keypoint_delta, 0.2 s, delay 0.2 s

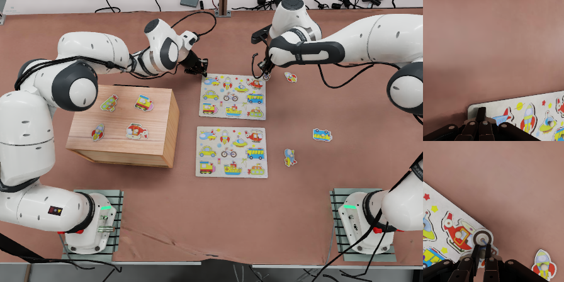R 229 971 646, -3 100 -2, 85 4 53, 12. L -51 1022 667, 51 86 0, 86 -51 0, 0. Camera 1041, -2 95 31, 100 2 0

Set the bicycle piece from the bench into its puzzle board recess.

R416494460530502503489499506 L500515499494504500502499500
